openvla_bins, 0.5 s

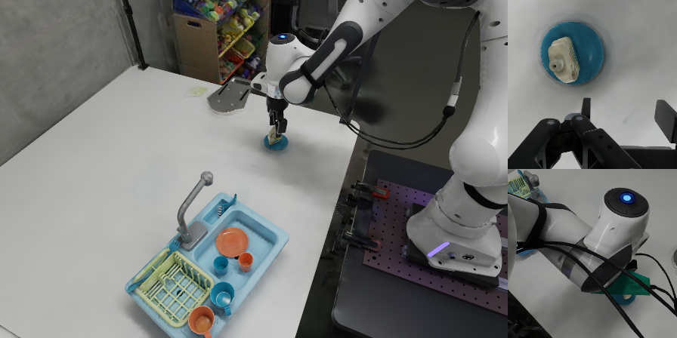R 78 -143 1095, 0 63 78, 27 75 -60, 63. Camera 884, 0 -65 -76

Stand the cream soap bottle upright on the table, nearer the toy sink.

134 104 148 127 122 119 184
